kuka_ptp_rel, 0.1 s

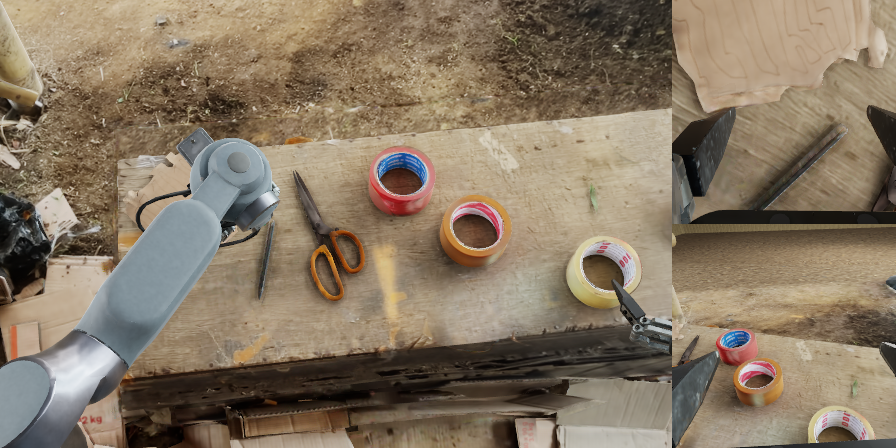R joints -101 62 71 135 41 -34 -23, 417 -322 275, 92 26 -28, 27 -96 -1, 101. L joints -7 -62 50 -65 -146 16 -70, 653 161 37, 27 3 -96, 53 -84 12, 84. Camera 112 93 1192, 41 -6 -91, -14 -99 0

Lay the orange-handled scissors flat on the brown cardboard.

L: PTP_REL {A1 -0.60, A2 -1.87, A3 0.38, A4 0.33, A5 -0.01, A6 0.85, A7 -0.72}
L: GRIP(64.8)
